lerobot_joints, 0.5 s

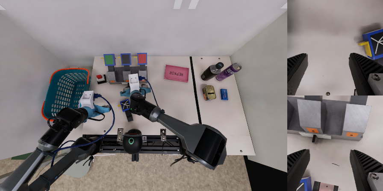R joints 55 105 -76 -39 44 72, 336 27 112, 61 12 -79, 16 -99 -3, 68. L joints -25 60 -40 8 59 -29, 204 233 105, 30 -1 -95, 5 -100 2, 68. Camera 111 -27 698, 28 1 -96, 1 -100 -1
{"right_j1.pos": 55.3, "right_j2.pos": 104.6, "right_j3.pos": -75.5, "right_j4.pos": -38.9, "right_j5.pos": 44.0, "right_j6.pos": 72.3, "right_grip.pos": 70, "left_j1.pos": -25.1, "left_j2.pos": 60.5, "left_j3.pos": -40.5, "left_j4.pos": 8.1, "left_j5.pos": 58.9, "left_j6.pos": -29.4, "left_grip.pos": 71}

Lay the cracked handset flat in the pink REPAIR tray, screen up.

{"right_j1.pos": 63.8, "right_j2.pos": 103.8, "right_j3.pos": -73.7, "right_j4.pos": -29.9, "right_j5.pos": 48.4, "right_j6.pos": 69.0, "right_grip.pos": 71, "left_j1.pos": -8.3, "left_j2.pos": 57.1, "left_j3.pos": -40.2, "left_j4.pos": 2.7, "left_j5.pos": 57.5, "left_j6.pos": -8.1, "left_grip.pos": 70}
